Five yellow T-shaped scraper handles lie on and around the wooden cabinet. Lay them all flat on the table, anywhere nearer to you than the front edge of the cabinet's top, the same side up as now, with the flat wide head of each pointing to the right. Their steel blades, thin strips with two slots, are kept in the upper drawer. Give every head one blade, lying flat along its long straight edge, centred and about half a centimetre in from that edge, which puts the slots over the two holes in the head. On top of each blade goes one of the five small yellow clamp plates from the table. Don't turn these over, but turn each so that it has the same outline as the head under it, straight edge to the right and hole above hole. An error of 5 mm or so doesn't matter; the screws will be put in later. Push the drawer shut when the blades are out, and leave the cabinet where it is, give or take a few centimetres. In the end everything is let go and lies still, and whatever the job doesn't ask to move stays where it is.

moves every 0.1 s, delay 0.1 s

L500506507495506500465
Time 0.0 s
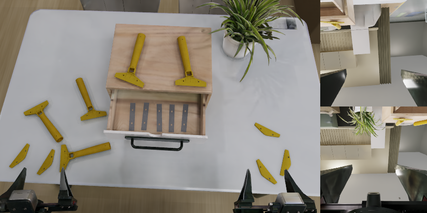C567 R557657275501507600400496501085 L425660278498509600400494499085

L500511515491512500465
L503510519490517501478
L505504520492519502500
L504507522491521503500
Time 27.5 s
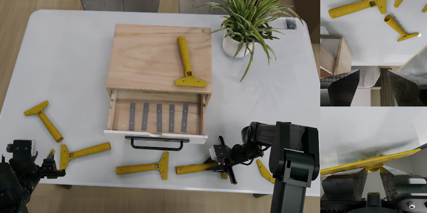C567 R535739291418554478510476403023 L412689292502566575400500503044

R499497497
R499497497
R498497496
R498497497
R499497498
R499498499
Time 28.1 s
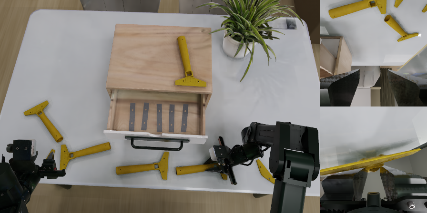C567 R535739290418553478510475404023 L412689292502566575400500503044

R499498500
R499498500
hold
hold
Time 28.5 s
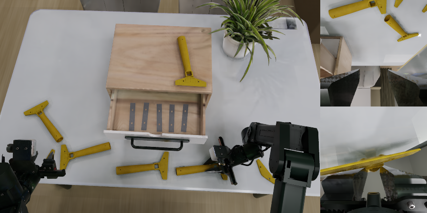C567 R535739290418553477510475404023 L412689292502566575400500503044

hold
hold
hold
hold
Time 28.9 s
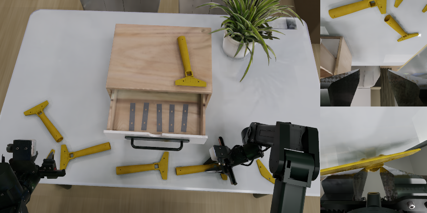C567 R535739290418553478510475404023 L412689292502566575400500503044

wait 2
R500500500500500500522
R500500500500500500522
R500500500500499500515
hold
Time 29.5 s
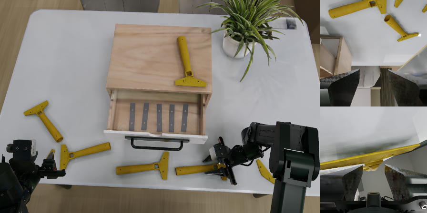C567 R535739290418552478510474404043 L412689292502566575400500503044

R500487501
R500474502
R500460506501501499500
R500455506
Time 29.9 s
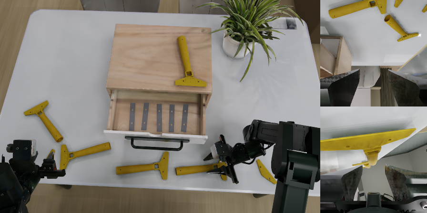C567 R535732291418552478510475404044 L412689292502566575400500503044

R500451509500506499500
R501448511500509499500
R504444520502520498506
R507442527503530496506
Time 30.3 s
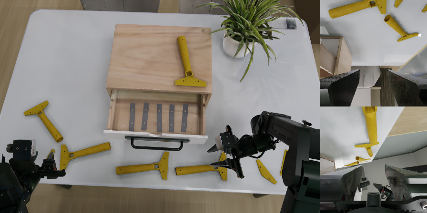C567 R535713294417554486501477403045 L412689292502566575400500503044

R507446538505536494500
R505450543504536494500
R502454550503537494500
R501457554502539493500
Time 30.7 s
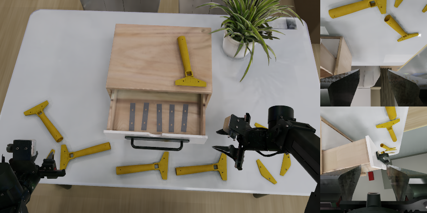C567 R536692305423560522460483410049 L412689292502566575400500503044

R497461562502540492500
R494463567501540493500
R490470571500538494500
R488475573501536494500
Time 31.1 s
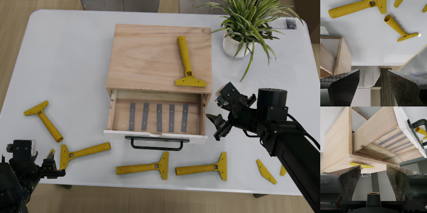C567 R532679326447567552424489436049 L412689292502566575400500503044

R484486571500531495500
R482492569500528495500
R482498564499524496500
R481501559500521497500
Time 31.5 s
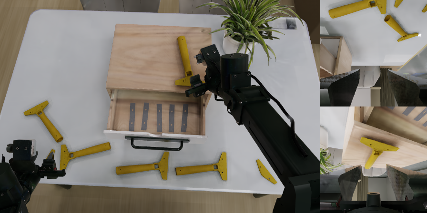C567 R524675352472571565406494466049 L412689292502566575400500503044

R486503547500516498500
R489504536501513498500
R492503530501510498500
R491502529501509498500
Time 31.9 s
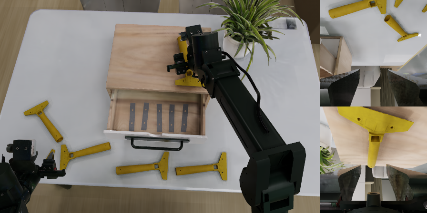C567 R516677368485573566402496482049 L412689292502566575400500503044

R495501519501506499500
R500501508501504499500
R504497505503503499500
R503495507504503499500
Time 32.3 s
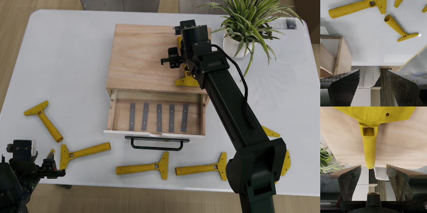C567 R514679372488575565401497486049 L412689292502566575400500503044

R503494507504503500500
R503492508505502500500
R502495506503501500500
R502497503
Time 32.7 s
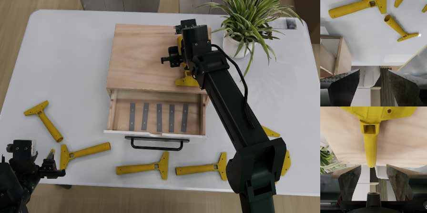C567 R514679373489573567401497487049 L412689292502566575400500503044

R501498502
hold
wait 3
R500515500
R500529500
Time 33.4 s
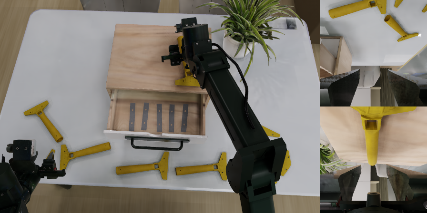C567 R515678374490573568401498488049 L412689292502566575400500503044

R500529500
R500520502
R500509502502500500463
R499503502501500500463
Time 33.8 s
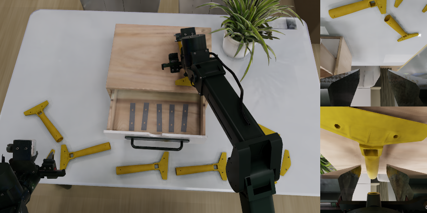C567 R515688373490573568401498488043 L412689292502566575400500503044

R500500501501500500476
R499499500500500500488
R500499500500500500488
R500500500500500500488
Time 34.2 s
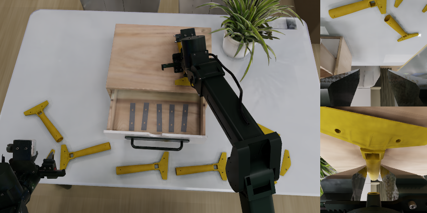C567 R515689374490573568401498488025 L412689292502566575400500503044

R500495500
R500491500
R500484500
R499478500
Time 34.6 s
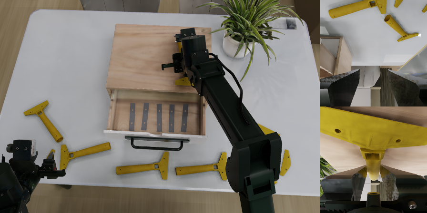C567 R515688374490573568401498488025 L412689292502566575400500503044

R499483500
R499490499
R500496499
R499497499
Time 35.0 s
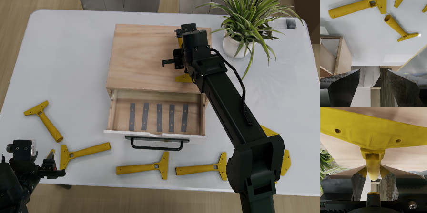C567 R515684374490573568401498488025 L412689292502566575400500503044

R499496500
R499496500
R500496500
R500497500
hold
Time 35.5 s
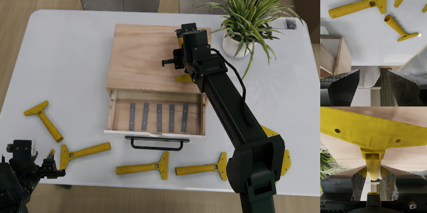C567 R515683374490573568401498488025 L412689292502566575400500503044

hold
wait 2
R503491496500498500490
R506480491500496500490
R516480479500489500490
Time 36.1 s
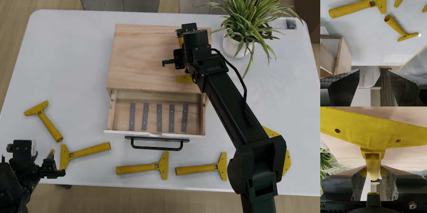C567 R516681372490573568401498487025 L412689292502566575400500503044

R526487468501483499490
R535494460501478499490
R536494457502474499490
R534496453503470500490
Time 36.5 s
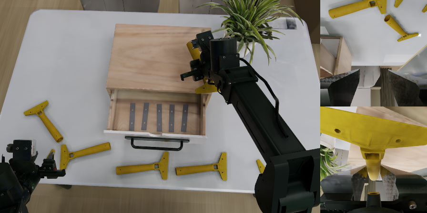C567 R527677359478574563405499468025 L412689292502566575400500503044

R534500451503468499490
R533508449503465499490
R532513448502464499490
R529523449502462500490
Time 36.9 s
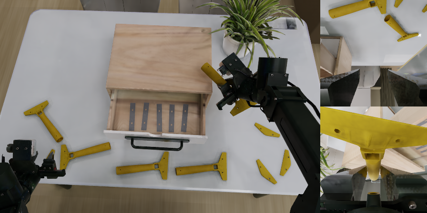C567 R543678340457574552423501436025 L412689292502566575400500503044

R526530450501461501490
R520543455501461501490
R515550459501462502490
R507556469502464503490
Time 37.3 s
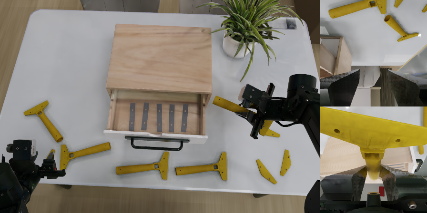C567 R555692324440575529459502409025 L412689292502566575400500503044

R503558476502467503490
R494559485501473503490
R489559490500477503490
R478551493500485503490
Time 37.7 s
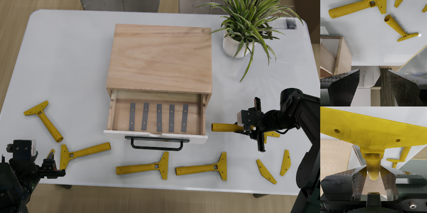C567 R558715318433574506496505400025 L412689292502566575400500503044

R467543493499491503490
R465532497499496503490
R466527498498499503490
R474523497498501503490
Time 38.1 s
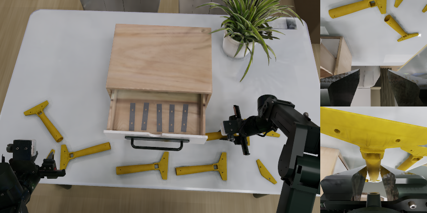C567 R547731317433574499509506401025 L412689292502566575400500503044

R481521498498502503490
R488516497497502503490
R491511496497502503490
R494505496497502503490
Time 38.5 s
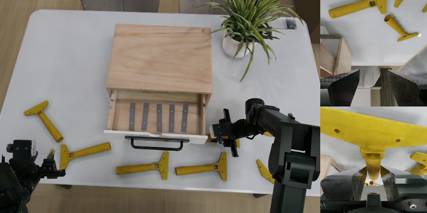C567 R542739317433574499508506401025 L412689292502566575400500503044

R495501496498501503490
R495500494497501504490
R495500494497501504490
R495499494497500504490
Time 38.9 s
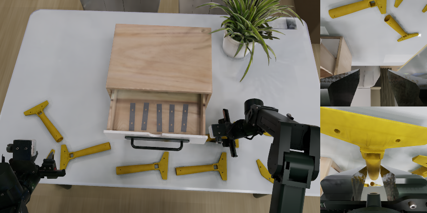C567 R542740318433574500507507400025 L412689292502566575400500503044

R495499494497500504490
R497499495497500503490
R498499497
hold
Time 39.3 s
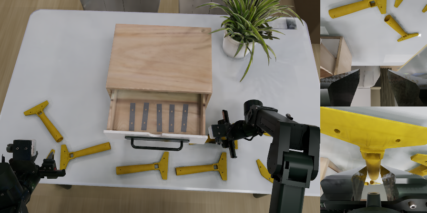C567 R541740317431573498507504400025 L412689292502566575400500503044

hold
hold
hold
hold
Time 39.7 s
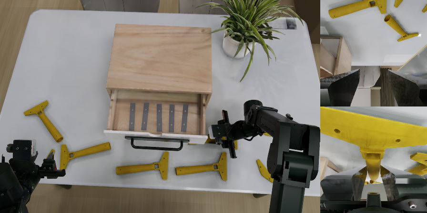C567 R540740316431572498507504400025 L412689292502566575400500503044

hold
R500501500
R500502501
R500502501500500500520
R500501500500500500520
R500500500500500500514
hold
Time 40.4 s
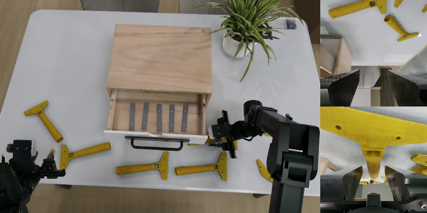C567 R540740316430572498507504400043 L412689292502566575400500503044

R501487499 L493512511496494500506
R501473498 L486524522493488500506
R508458499501509500500 L475535535491481500500
R516451500501518500500 L470539543490478499500
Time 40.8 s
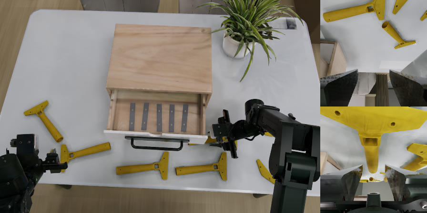C567 R540734315430572498506503400044 L409696297496572569400501494049

R528450500500532501500 L468544546489476498500
R534451499500541501500 L469546545489475497500
R535453496500546502500 L470549542488474496500
R534455494501547502500 L471550540487474494500
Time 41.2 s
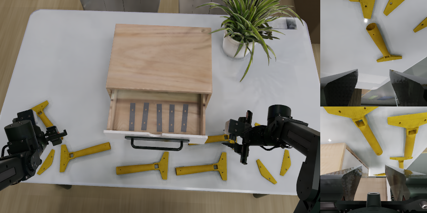C567 R550716312434571524467501406044 L398713315481581555406501466049

R533458488501547502500 L474546534488477494500
R534460485501548502500 L477542527488479494500
R533462480502548502500 L481533517490484495500
R532463477503549501500 L485526510492487496500
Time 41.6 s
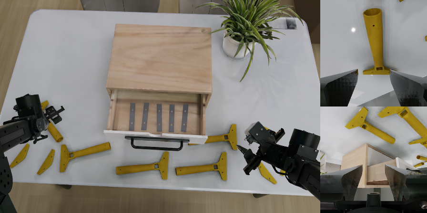C567 R560700303456570556421498439044 L390728330475589539418502442049

R529468476503544501500 L491516502495492498500
R527472478503540501500 L495508497497496500500
R522478481503532501500 L497504495
R518482483503527500500 L497504496
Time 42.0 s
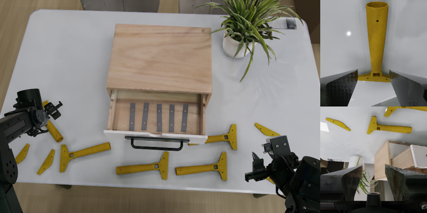C567 R568690293488569571401497486044 L388733332475591533423502436049

R512489491502516499500 L497504496
R508493499502508499500 L497503496
R506495503502504498500 L497503497
R505495503503503498500 L498502498
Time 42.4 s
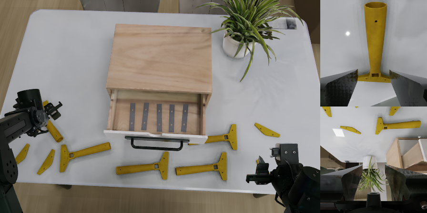C567 R571688289499569572400496502044 L387733331474591532424501436049

R505494503503502498500 L499501499
R505493504503502497500
R505494504503502498500
R503496503
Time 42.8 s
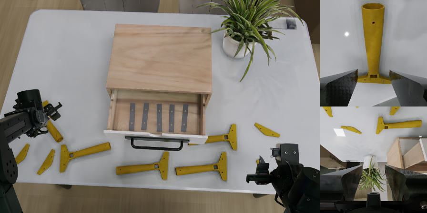C567 R571687289500568573400497503044 L387734331474591532424501435049

R501498502
hold
hold
hold
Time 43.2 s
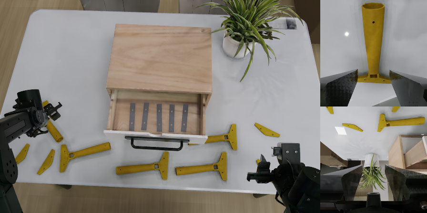C567 R572687290501567574400497504044 L387734331474591532424501435049

L500514500
L500528500
L500530499
L500522501
L499509505502500500463
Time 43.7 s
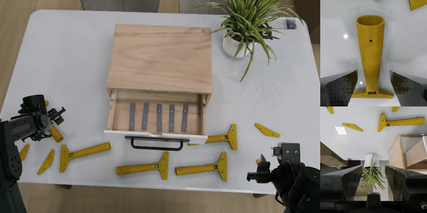C567 R572687290501567574400497504044 L387743330474592530424500435049

L500502504502500500463
L500499503501500500476
L500499502501500500488
L500499501501500500488
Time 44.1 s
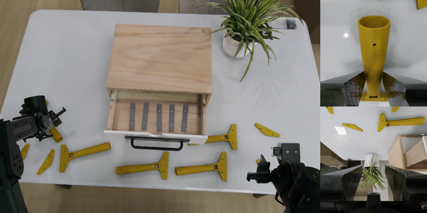C567 R572687290501567574400497504044 L387744330474591531424500435026

L500500501500500500488
L501496501
L501491500
L500484500
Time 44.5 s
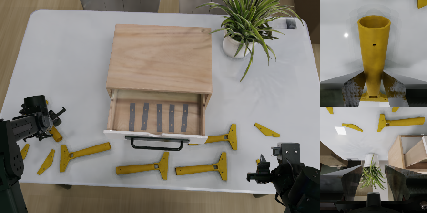C567 R572687290501567574400497504044 L387744330474592531424500435026

L500478501
L500485501
L501494499
L501499498
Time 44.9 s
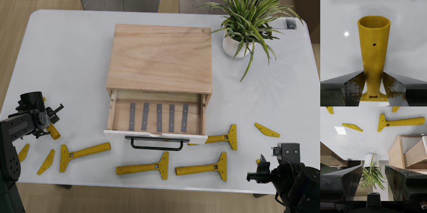C567 R572687290501567574400497504044 L386738331474591532424501435026

hold
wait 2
L503490499500507500490
L504481499500514500490
L508484499501529500490
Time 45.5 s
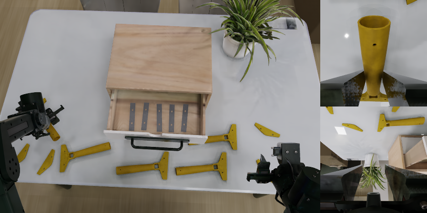C567 R572687290501567574400497504044 L387737330475592531421500438026

L511493498501541501490
L514500496500549501490
L515499498501552501490
L516496499502553501490
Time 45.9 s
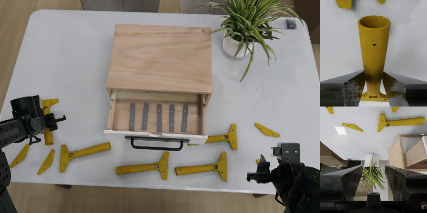C567 R572687290501567574400497504044 L390734328492592538402499482026

L517497497502553501490
L518498496501553500490
L518499496502553500490
L519501491501552499490
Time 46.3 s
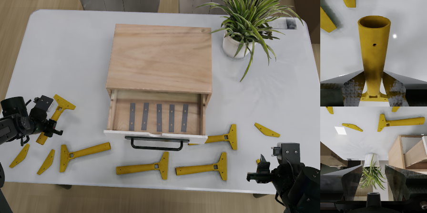C567 R572687290501567574400497504044 L394733329515592537410497544026

L520502489500552499490
L519501490500550498490
L518501489500547497490
L518504489500541497490
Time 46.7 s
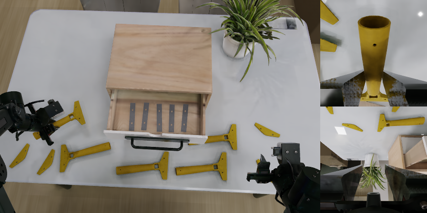C567 R572687290501567574400497504044 L398733329532592522452496587026

L517507489500536497490
L515517492499523496490
L510524494499513496490
L507522495499505496490
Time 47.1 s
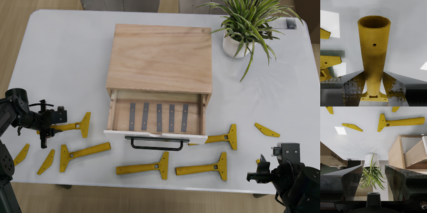C567 R572687290501567574400497504044 L402737327537592509487496599026

L507515497500502496490
L505507500501501497490
L505502501501501497490
L506500500500501497490
